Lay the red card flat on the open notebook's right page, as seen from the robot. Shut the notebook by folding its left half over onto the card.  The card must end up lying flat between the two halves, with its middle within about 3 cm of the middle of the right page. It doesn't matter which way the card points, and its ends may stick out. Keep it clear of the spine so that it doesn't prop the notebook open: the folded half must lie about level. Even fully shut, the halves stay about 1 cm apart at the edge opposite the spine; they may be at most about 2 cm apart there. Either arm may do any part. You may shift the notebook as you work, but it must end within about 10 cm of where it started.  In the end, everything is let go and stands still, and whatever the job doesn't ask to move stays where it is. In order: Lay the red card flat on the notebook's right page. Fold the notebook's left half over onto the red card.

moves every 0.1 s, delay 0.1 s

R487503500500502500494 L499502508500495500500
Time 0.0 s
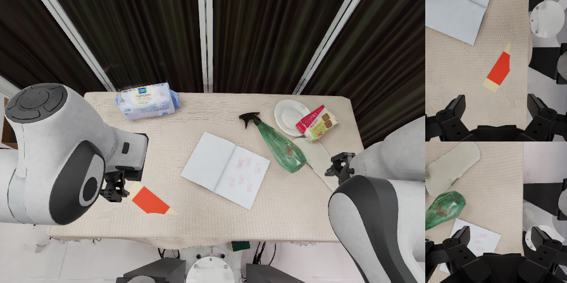C567 R572642277500600497493497400085e564556160 L446642288500600498494498400085e440555171

R473506501500504500494 L498505515501489500500
R459510501500505500495 L497508523501485501500
R449513501500505500500 L496511528500483501500
R446517501500505501500 L497514531498483501500
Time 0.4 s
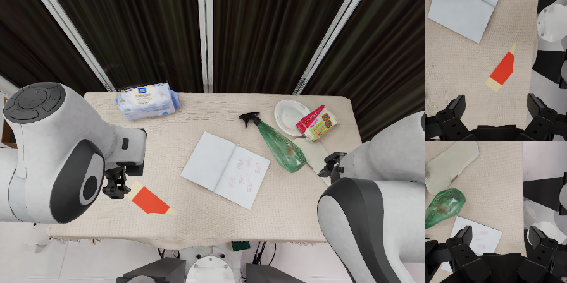C567 R566642277501600498490498401079e564556160 L446642291500600501504501400085e440555173

R460516500500504501500 L498512525498487500500
R462518500500505501500 L499513526498487500500
R461518500499506502500 L499513527498485499500
R454520500499506502500 L499513529499483499500
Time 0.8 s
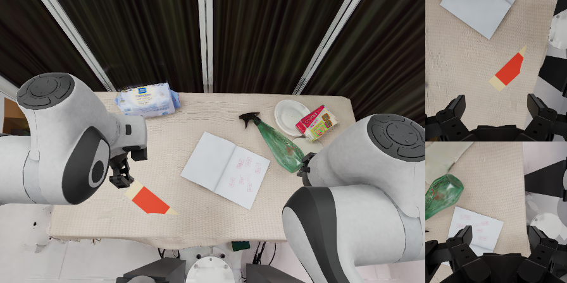C567 R553644278501600499486499401079e564556162 L445644297499600501517502402085e442552180

R463517499499505501500 L500511523498487499500
R461517499499505501500 L501512524498487499500
R459517500499505501500 L501513526499486499500
R453518501499506502500 L501514529500484499500
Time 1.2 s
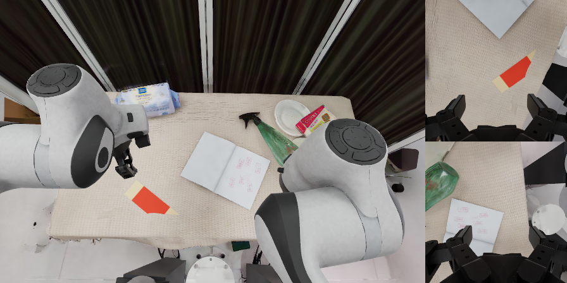C567 R542648278501600499481499402079e563554165 L444647303498600501530502405085e443550187

R462515501499504502500 L501512524499487499500
R460515501499504502500 L501514524499487499500
R457514502499505502500 L500515526499486499500
R451515503499506502500 L500516529499484499500
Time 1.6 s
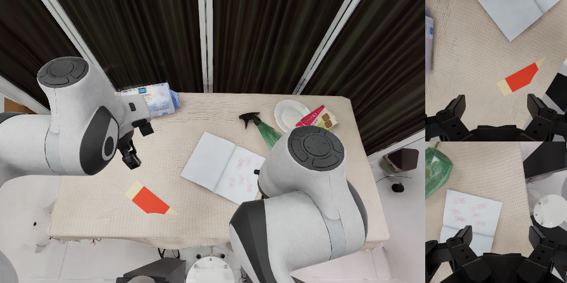C567 R532652278501600499477500403079e562553168 L443649309497600502543503410085e444548194

R460513502498505501500 L500514523499487499500
R458514502498505501500 L500515524499487499500
R456515502498505502500 L499516525499486499500
R451517503498506502500 L498518528500484499500
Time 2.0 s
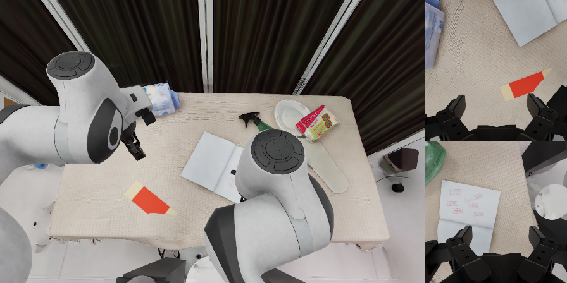C567 R521655279502600500472501404079e561551173 L443652315497600502554504416085e444548202

R460515501498505502500 L499515523499487499500
R458516501498505502500 L499517523499487500500
R456516501498505502500 L498519524499486500500
R451518502498506502500 L498520526500484501500
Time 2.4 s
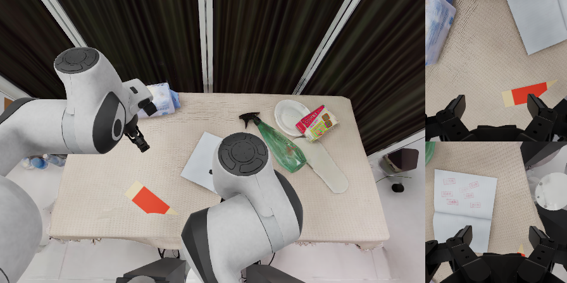C567 R510658279502600501468501405079e558550180 L443656321498600503565503424085e444548209

R460515501498504502500 L497517521499488501500
R459516501498504502500 L496520521499488501500
R459517503498505501500 L495522521499487502500
R455519503498506501500 L494524523500484502500
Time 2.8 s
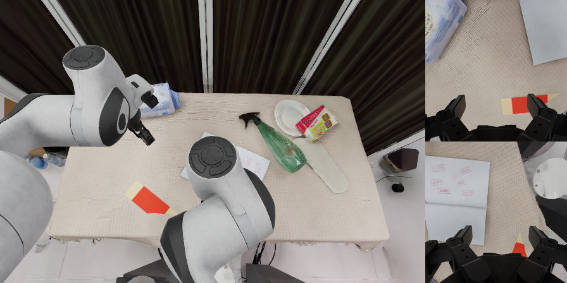C567 R498662279500600500463500407079e556549187 L443660326498600503575503434085e443548215

R464516504498504500500 L495521519500488502500
R463518505498504500500 L496522516500488502500
R462519506499504499500 L496522513499487502500
R457521506499505499500 L496523511500485502500
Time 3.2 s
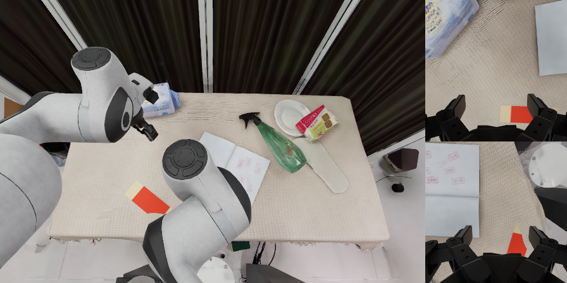C567 R487666279500600500459499409079e554549196 L442665330498600503584504445085e443549221

R465518505499504500500 L497519509500489502500
R463520505499504501500 L497514507500493502500
R462521506499504500500 L497509505499497502500
R457523506499505500500 L497505505
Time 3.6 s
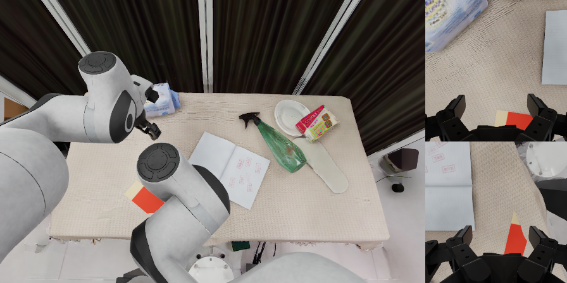C567 R477670280500600500455500411079e552550207 L442669331497600503589504455085e442550225

R463519503498504500500 L497504505
R460522502498504501500 L497504504
R459524503498504501500 L497505503
R455526503499505501500 L497505503
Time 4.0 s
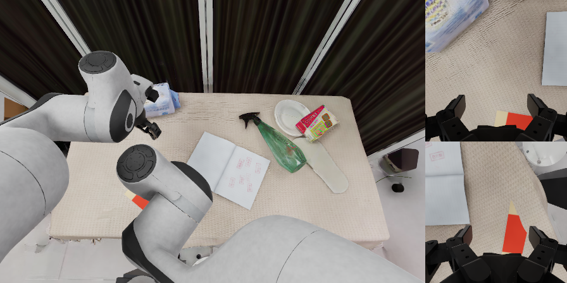C567 R467675281500600500451500413079e549553219 L442669332497600503589504455085e442550225

R464522502499504500500 L497505503
R465527503499504500500 L497505503
R466529505499504500500 L497506503
R467530506500504500500 L497506503
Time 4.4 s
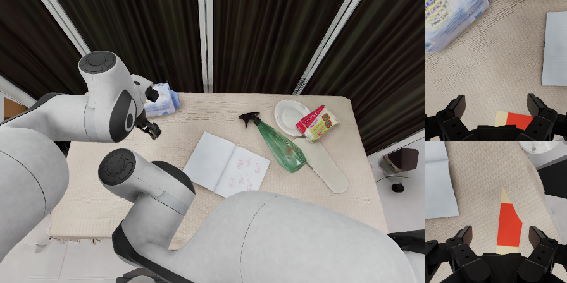C567 R456680280500600500447500415079e545558229 L442669332497600503589504455085e442550225

R469528505500504500500 L498505503
R475528504500504500500 L498504503
R481525504500503500500 L498504502
R486522505500503499500 L498504502
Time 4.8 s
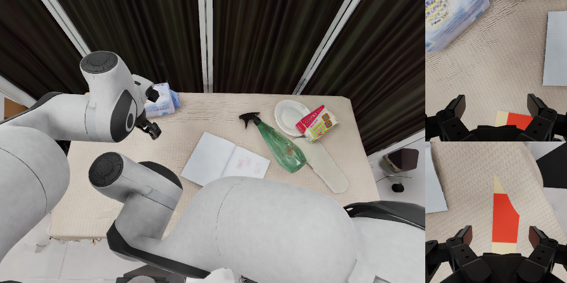C567 R449687280500600499443499418079e540563236 L442669332497600503589504455085e442550226

R489519505 L498504502
R491516505e485510504 L498504502
R492515504501502500500e485508501 L498504502
R492514503 L498504502
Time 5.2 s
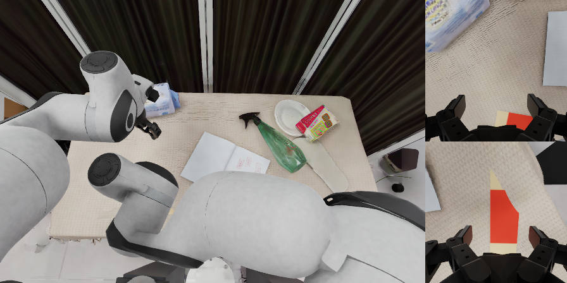C567 R446691281500600499442499419079e537566239 L442669332496600503589505455085e442550226

R492514501 L498503502
R492512500500502500500 L499502501
R494510500
R495508501
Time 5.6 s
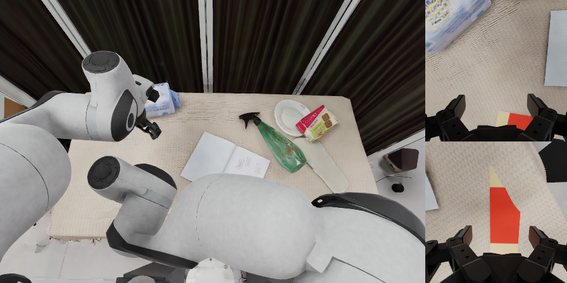C567 R445694281500600500441500419079e535567239 L442670333496600502589505455085e442550227

R496507501
R496506502
R496506502
R496506502
R497506501
R497506501
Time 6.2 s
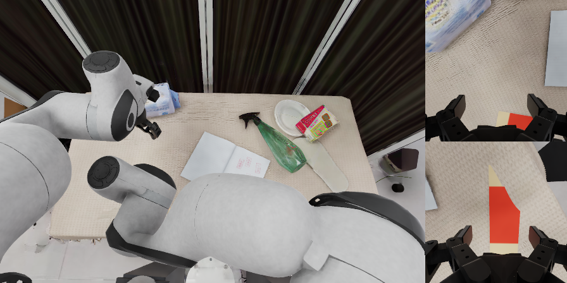C567 R445694282500600500440500420079e535567239 L442670333496600502589505455085e442551227

R497505501
R497504501
R498503501
R498503501
